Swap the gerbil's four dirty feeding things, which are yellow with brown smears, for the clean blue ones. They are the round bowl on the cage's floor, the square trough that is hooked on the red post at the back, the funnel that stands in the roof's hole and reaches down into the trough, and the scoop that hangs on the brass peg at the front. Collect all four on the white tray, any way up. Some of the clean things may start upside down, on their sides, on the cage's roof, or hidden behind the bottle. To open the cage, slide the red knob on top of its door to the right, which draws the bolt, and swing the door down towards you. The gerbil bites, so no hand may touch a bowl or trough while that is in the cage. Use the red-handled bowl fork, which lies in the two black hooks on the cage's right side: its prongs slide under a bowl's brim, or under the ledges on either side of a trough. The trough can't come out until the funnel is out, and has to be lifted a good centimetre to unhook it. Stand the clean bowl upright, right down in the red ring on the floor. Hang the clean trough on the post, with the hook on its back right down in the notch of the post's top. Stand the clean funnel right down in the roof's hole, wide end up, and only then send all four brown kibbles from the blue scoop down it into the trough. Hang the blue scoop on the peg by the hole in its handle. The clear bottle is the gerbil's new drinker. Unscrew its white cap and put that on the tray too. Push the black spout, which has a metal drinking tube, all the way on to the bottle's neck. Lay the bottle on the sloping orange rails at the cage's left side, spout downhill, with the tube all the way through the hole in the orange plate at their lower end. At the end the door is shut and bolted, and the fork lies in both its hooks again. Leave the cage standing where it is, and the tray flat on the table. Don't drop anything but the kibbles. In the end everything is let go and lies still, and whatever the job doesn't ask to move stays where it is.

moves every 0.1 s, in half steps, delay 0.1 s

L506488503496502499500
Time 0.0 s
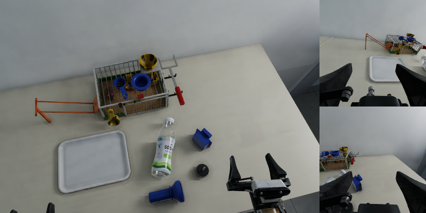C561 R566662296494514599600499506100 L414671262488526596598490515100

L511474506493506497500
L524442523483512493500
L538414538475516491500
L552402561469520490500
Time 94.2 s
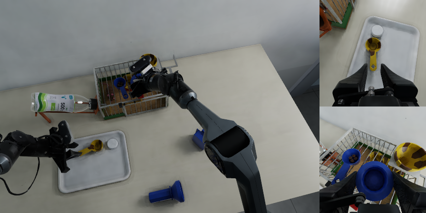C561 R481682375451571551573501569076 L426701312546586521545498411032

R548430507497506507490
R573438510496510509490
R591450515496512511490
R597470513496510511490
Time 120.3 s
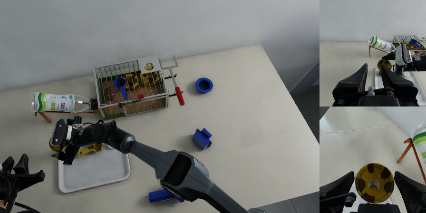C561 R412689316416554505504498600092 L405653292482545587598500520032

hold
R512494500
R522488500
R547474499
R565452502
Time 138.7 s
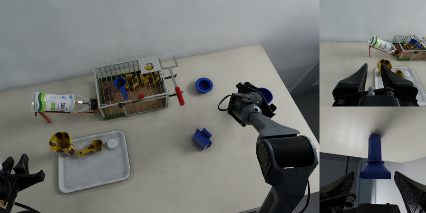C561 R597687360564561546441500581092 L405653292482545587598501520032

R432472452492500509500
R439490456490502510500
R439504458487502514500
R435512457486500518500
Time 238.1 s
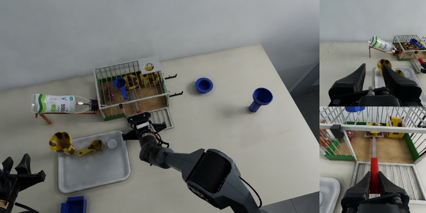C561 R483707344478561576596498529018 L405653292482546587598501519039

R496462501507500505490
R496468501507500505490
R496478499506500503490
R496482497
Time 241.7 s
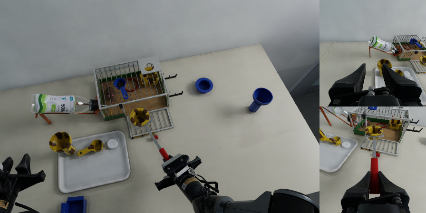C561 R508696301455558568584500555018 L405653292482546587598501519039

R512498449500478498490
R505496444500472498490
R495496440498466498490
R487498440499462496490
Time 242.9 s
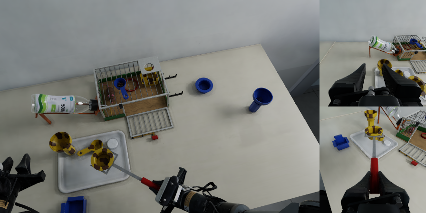C561 R492692280425556535542499591018 L405653292482546587598501519039

R418522503500484500490
R415526506500486502490
R440520507500492502490
R446526504500494502490
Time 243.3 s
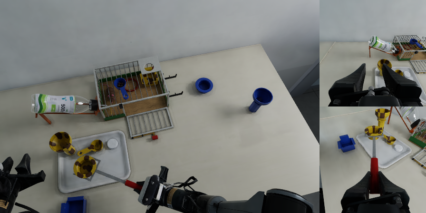C561 R480696280422557528533499594018 L405653292482546587598501519039

R451530501
R451532501498496500490
R461526503
R474526507498500498490
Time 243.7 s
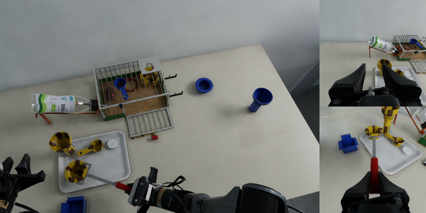C561 R474700279422557525530499595018 L405653292482546587598501519039

R484528507
R489526506499502496490
R491524506
R491522506
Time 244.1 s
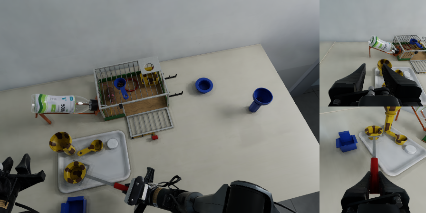C561 R472703280423559524529499596018 L405653292482546587598501519039

R493522507
R497522506
R497520506
R499516506
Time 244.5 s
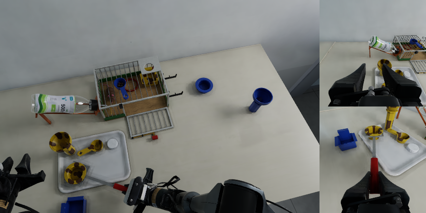C561 R471706280422559524529499596018 L405653292482546587598501519039

R501514506
R503514507
R503514507
R503514507
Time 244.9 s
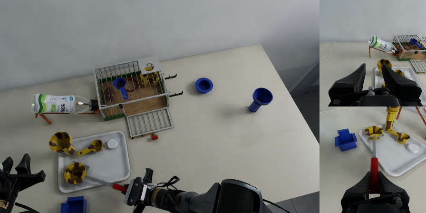C561 R471706280422558524529499596018 L405653292482546587598501519039

R503514507
R501510504
R499504504
hold
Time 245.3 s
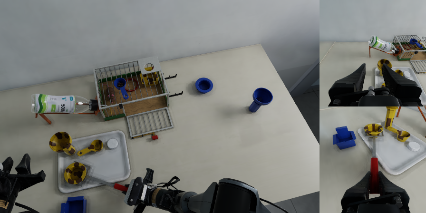C561 R471708280423559524530499596018 L405653292482546587598501519039

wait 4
R504498499
R507498497
R518498493
R529496489
R539496487500500502490
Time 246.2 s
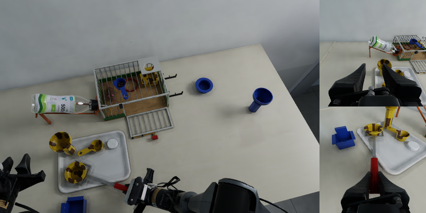C561 R473708280424560525530499595018 L405653292482546587598501519039

R541494487
R544490484
R546488482501498504490
R561492481502500502490
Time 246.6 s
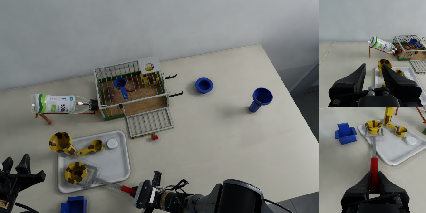C561 R479708278423559525530500595018 L405653292482546587598501519039

R571496481500500500490
R576494498499512496490
R574490516497522493490
R564482537499532496490
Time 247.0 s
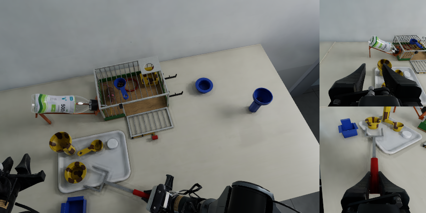C561 R489707275424560526532500595018 L405653292482546587598501519039

R560480550499536496490
R554482557499538496490
R550482558498538498490
R544486559498538498490
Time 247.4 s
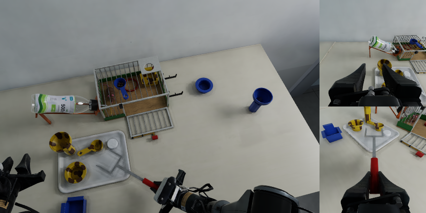C561 R497703283431560540550499587018 L405653292482546587598501519039

R541488561498538498490
R535490564498538498490
R528488566500538500490
R526490568500538500490
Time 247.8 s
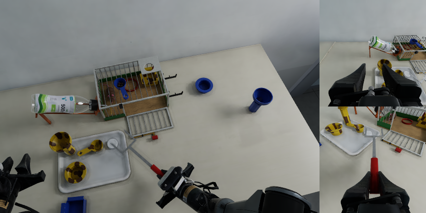C561 R502701293442561554567498574018 L405653292482546587598501519039

R523494570500538502490
R523502574498538500490
R522508576496538499490
R520514577496538497490
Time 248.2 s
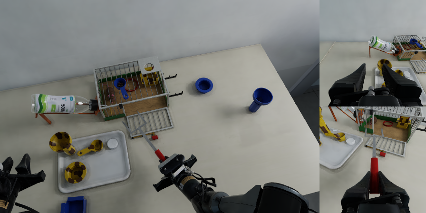C561 R505699305454559566581499558018 L405653292482546587598501519039

R519518579496538497490
R515522580496538497490
R512524576496534499490
R510520555498522500490
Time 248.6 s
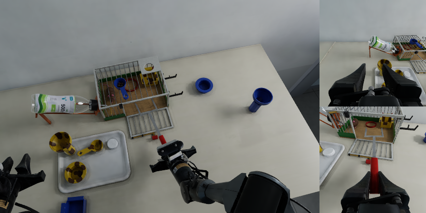C561 R506701318469559575592499539018 L405653292482546587598501519039

R508518544498516500490
R505516540498512500490
R503512539498512500490
R503512535498510500490
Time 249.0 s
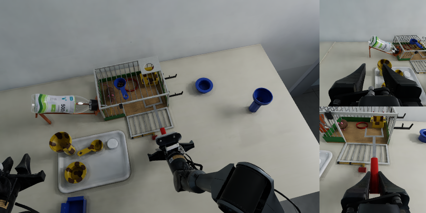C561 R506704326477559577596499529018 L405653292482546587598501519039

R504510521498506498490
R503510515
R501506515
R499506516
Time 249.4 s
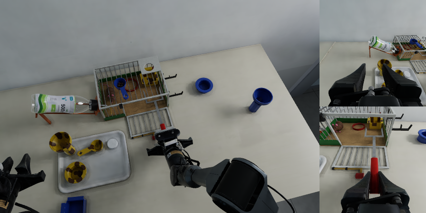C561 R506705330480559578597499526018 L405653292482546587598501519039

R499506518
R500506512
R502506511
R502504511
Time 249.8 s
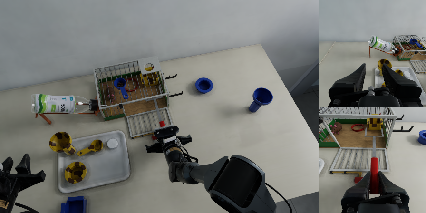C561 R505705332480559578597499526018 L405653292482546587598501519039

R502504509
R503504505
R502504502
R502504500
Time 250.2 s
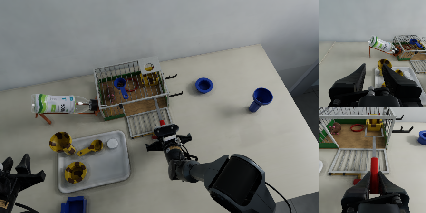C561 R505705333480559578597499525018 L405653292482546587598501519039

R502504500
R502504500
hold
hold
hold
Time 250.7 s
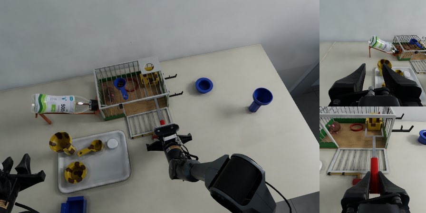C561 R506706334480560578597499525018 L405653292482546587598501519039

hold
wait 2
R499500504
R499500506
R495500515
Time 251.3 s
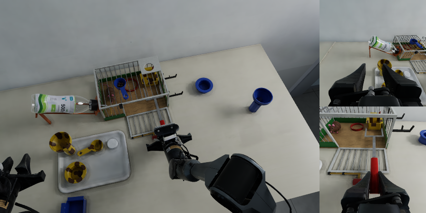C561 R506706334480560577597499526018 L405653292482546587598501519039

R494500519
R495500517
R495500515502500502490
R495500517
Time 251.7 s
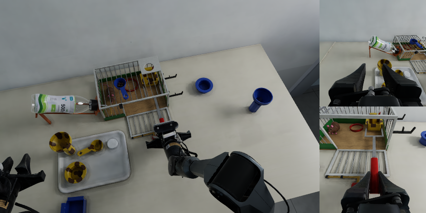C561 R505706336480560577597499526018 L405653292482546587598501519039

R494498519
R495496515
R496496511502502502490
R496498509
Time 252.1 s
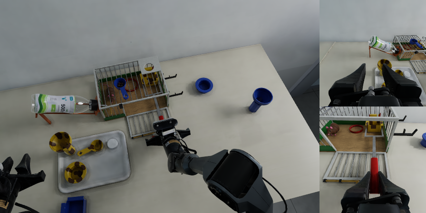C561 R505706339480560578597499526018 L405653292482546587598501519039

R498498508
R499498506
R499498504
hold
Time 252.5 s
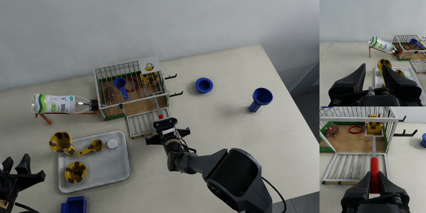C561 R504706340480559578597499525018 L405653292482546587598501519039

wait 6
R500500502
R497500504
R496500511
R495500517
R494502521
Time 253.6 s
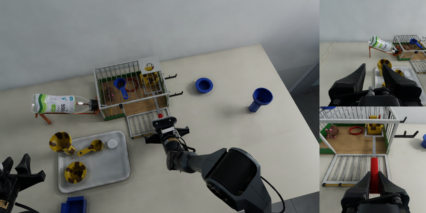C561 R504706341480559578597500525018 L405653292482546587598501519039

R494502523
R493502525
R493500525
R493500525
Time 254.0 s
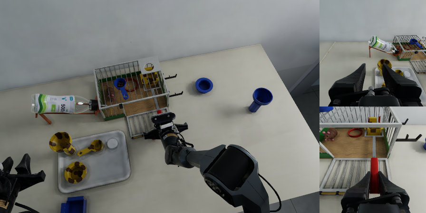C561 R503706345480559578597500525018 L405653292482546587598501519039

R494500523
R495500517
R498500512
R499500504
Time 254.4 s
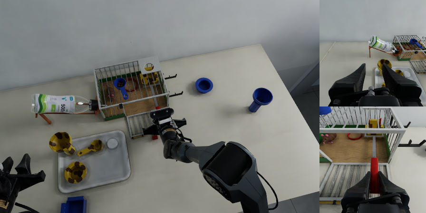C561 R501706349480559578597500526018 L405653292482546587598501519039

R500498500
R501490496
R503482496
R501474496502502500490
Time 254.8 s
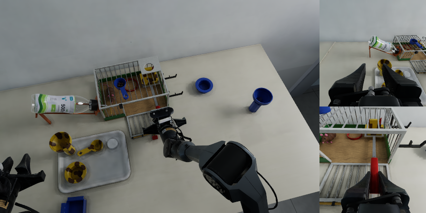C561 R502706350480559578597499526018 L405653292482546587598501519039

R500464498506502503490
R498468498506502503490
R499472496
R499480494
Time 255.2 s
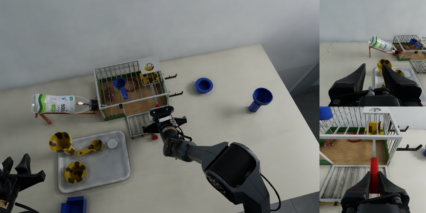C561 R502703350480558579597499525018 L405653292482546587598501519039

R499484496
R497486495
R497486495
R497486495
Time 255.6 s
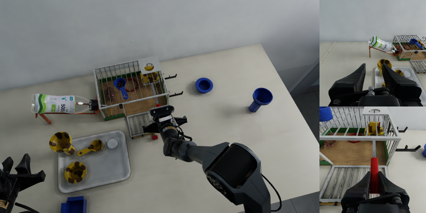C561 R502702350480558579597499525018 L405653292482546587598501519039

R499488496
R500492498
R502494500
hold
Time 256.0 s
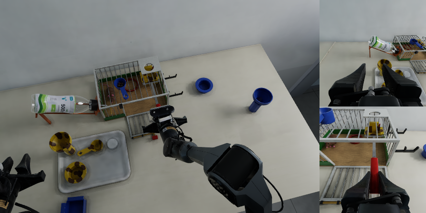C561 R502701349480558579597499525018 L405653292482546587598501519039

hold
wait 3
R501500496
R502498492502502502490
R501498482
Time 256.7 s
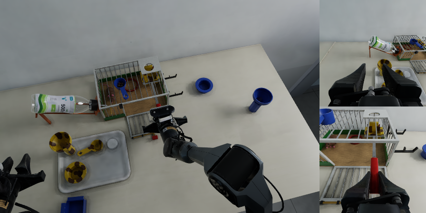C561 R502701349480557580597499525018 L405653292482546587598501519039

R501498472
R494496458501494504490
R487494449501486506490
R488496435501476506490
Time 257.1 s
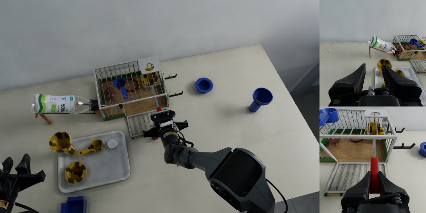C561 R502700344479557580597499526018 L405653292482546587598501519039

R488496422503466505490
R500500416504462503490
R510500414502460500490
R507498442502472502490
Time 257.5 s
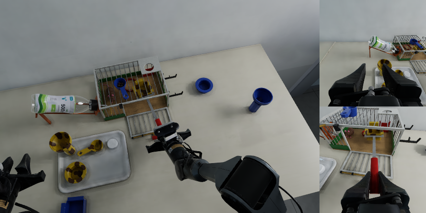C561 R503700331465556575591500542018 L405653292482546587598501519039

R514498446502472502490
R527498444502472500490
R525500454500478500490
R526502448500476500490
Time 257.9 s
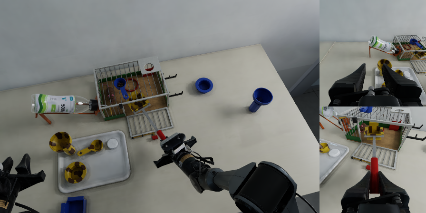C561 R506700320453556568582500557018 L405653292482546587598501519039

R532500441500472500490
R525500456500478500490
R523500454498476500490
R528500450498474500490
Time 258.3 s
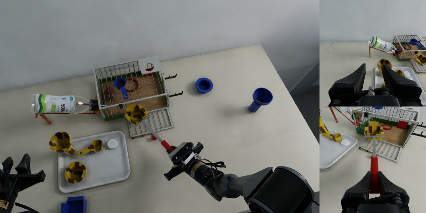C561 R511699312444556561573499568018 L405653292482546587598501519039

R531498443498470500490
R528500440496468499490
R521500445496468499490
R516498450496470499490
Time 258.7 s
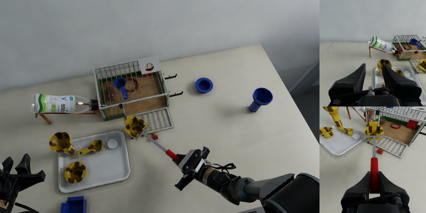C561 R516698303435557551561499579018 L405653292482546587598501519039

R511498453496468499490
R506498456496468499490
R497498465496466499490
R487500471498464500490
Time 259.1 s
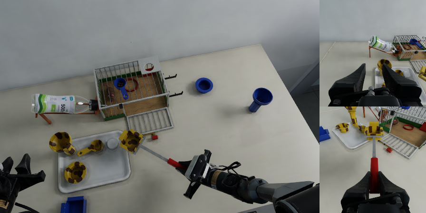C561 R517697296427557538546500589018 L405653292482546587598501519039

R474502487498464502490
R462504497498464502490
R448512506496466501490
R439520513494464499490
